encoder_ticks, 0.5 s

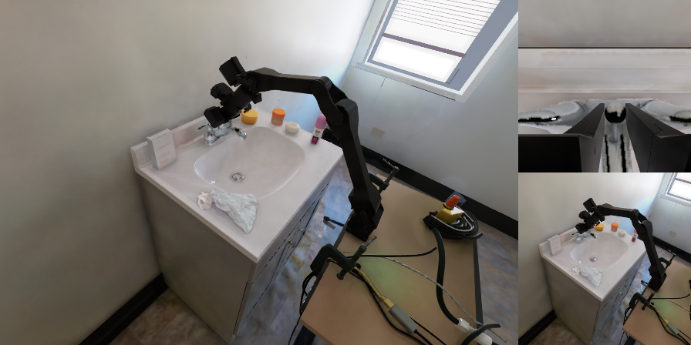R joints 0 128 113 -40 0 0, 574 -2 67, 58 0 -81, 0 -100 0, 15. Camera 70 576 519, 35 -66 -66, -80 -57 15
2046,3505,3339,1595,2046,2045,15

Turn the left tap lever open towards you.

2044,3497,3339,1594,2045,2045,30
